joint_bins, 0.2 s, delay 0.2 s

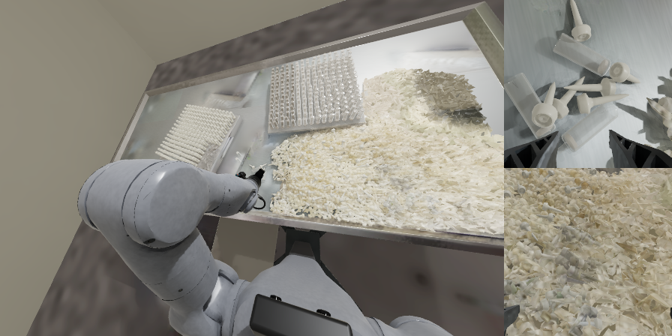R joints -5 40 -4 -99 60 10 64, 250 -492 206, 69 42 -59, 51 -86 -1, 82. L joints 128 92 -90 -135 122 -16 -18, 370 202 69, 51 7 -86, 70 -61 37, 28. Camera 182 -4 725, 32 34 -88, 12 -94 -32

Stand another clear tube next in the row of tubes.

128 128 128 128 128 128 128 253 127 123 130 130 130 138 132 85
